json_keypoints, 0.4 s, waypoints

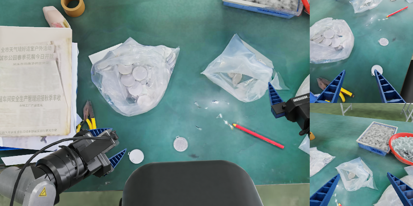R 343 -324 244, 80 19 -57, 25 -97 3, 101. L 232 107 111, 42 -60 -68, -84 -54 -4, 61. Camera 129 7 1117, 20 -1 -98, -4 -100 0
{"right": {"points": [247.6, -346.2, 312.4, 328.4, -265.0, 242.0, 358.3, -382.2, 245.2]}, "left": {"points": [180.9, 179.4, 191.7, 197.5, 84.8, 109.2, 265.7, 128.9, 112.3]}}

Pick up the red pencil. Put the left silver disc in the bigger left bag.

{"left": {"points": [162.9, 148.0, 126.0, 156.0, 53.9, 41.5, 231.5, 82.7, 41.9]}}
